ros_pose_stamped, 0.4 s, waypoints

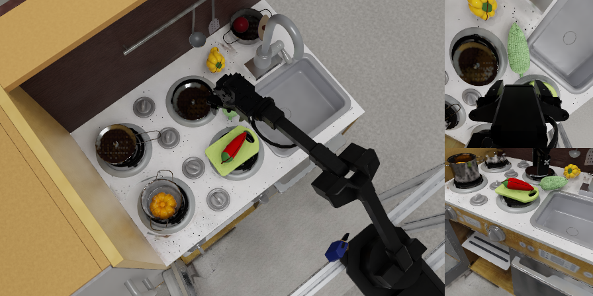R 452 58 79, 4 2 -100, -78 -62 -4, 51. Camera 198 284 1070, 19 -16 -97, -62 -79 1
pose: {position: {x: 0.4525, y: 0.0575, z: 0.0792}, orientation: {x: -0.900, y: 0.436, z: -0.015, w: 0.018}}
gripper: {position: 0.0509}

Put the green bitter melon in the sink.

pose: {position: {x: 0.4817, y: 0.0255, z: 0.0689}, orientation: {x: -0.928, y: 0.372, z: -0.016, w: 0.017}}
gripper: {position: 0.0516}
